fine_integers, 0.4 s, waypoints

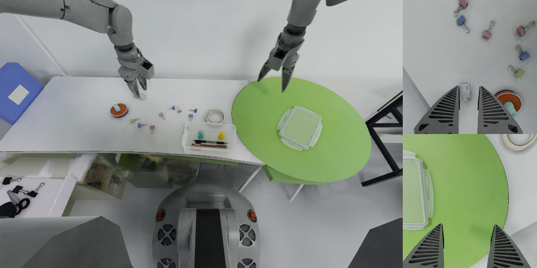R 635 -291 109, 8 -6 -99, 60 80 0, 106. L 629 313 71, 15 11 -98, -89 45 -9, 43. Base. Head 0 57. Camera 45 25 607, 54 0 -84, 0 -100 0
63495,-29062,10950,9529,28873,-512,10646,62886,31314,7108,-15556,25061,246,4268,0,0,0,0,10031

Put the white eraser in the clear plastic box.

63496,-29062,10953,9547,28872,-498,10757,66123,34387,7277,-16875,24041,439,4344,0,0,0,0,10032
